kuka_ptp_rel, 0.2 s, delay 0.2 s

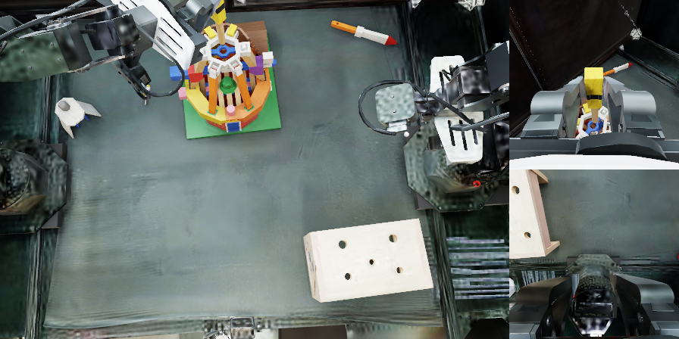R joints -2 -39 25 1 102 -1, 2 -317 277, 0 0 -100, 100 0 0, 37. L joints 9 -8 1 40 49 132, 178 17 396, 59 -64 -50, -73 -68 0, 19. Camera -191 -26 901, 23 -2 -97, -5 -100 0

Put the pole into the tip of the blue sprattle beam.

R: GRIP(37.1)
L: PTP_REL {A1 0.01, A2 -0.09, A3 0.72, A4 0.38, A5 -0.46, A6 -0.56}
L: GRIP(0.0)
